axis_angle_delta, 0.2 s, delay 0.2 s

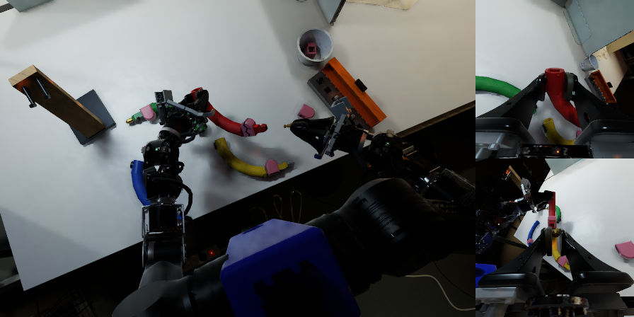R 214 -190 185, 68 67 -30, 42 -69 -59, 12. L 392 -13 130, 62 -65 -44, -38 -74 56, 30. Camera 93 12 919, 14 -6 -99, -41 -91 0

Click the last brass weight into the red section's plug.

right position: 0.5 2.0 -0.4; rotation: 0.97 -0.26 0.04 1.4; gripper: 0.0
left rotation: 0.97 -0.18 -0.15 0.1; gripper: 0.0
